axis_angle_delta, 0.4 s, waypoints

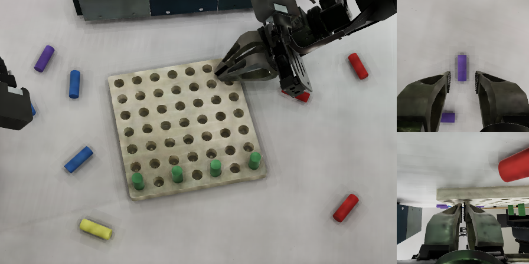R 401 -31 28, -17 82 -55, -98 -19 3, 2. L 271 356 46, -10 41 -91, 97 24 0, 30. Camera -1 5 702, 42 0 -91, 0 -100 0

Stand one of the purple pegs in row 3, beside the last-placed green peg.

right position: -0.5 0.0 -1.4; rotation: -0.97 0.06 0.24 2.1; gripper: 0.1
left position: -0.3 0.2 -2.4; rotation: 0.93 0.37 0.04 4.5; gripper: 3.1
